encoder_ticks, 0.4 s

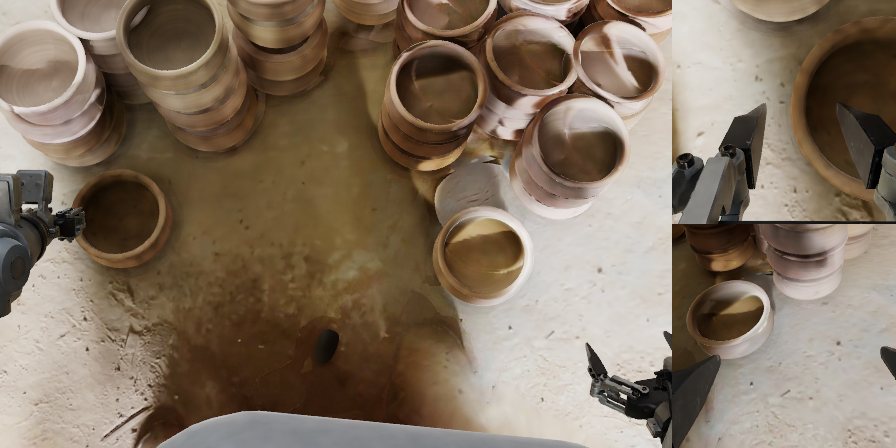R joints -121 55 43 114 31 -4 -10, 285 -328 222, 77 21 -60, 24 -97 -3, 101. L joints 77 -43 -23 -89 -56 38 -13, 416 451 113, 49 7 -87, 10 -99 -2, 45. Camera 100 20 1197, 29 3 -96, 10 -100 0
675,2669,2536,3345,2402,1997,1936,101,2928,1554,1787,1034,1412,2480,1899,45

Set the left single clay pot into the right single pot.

675,2669,2536,3345,2402,1997,1936,101,2908,1555,1814,1059,1415,2465,1901,44
